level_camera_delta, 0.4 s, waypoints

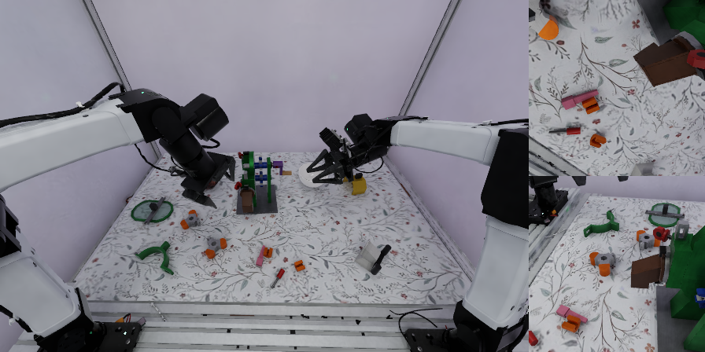R 130 370 415, -92 35 -18, -19 1 98, 43. L -114 360 346, 28 95 16, 45 -28 85, 82. Camera 598, -1 67 74, 100 2 0

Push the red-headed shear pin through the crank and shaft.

R442604417520457466501 L500500500500500500501
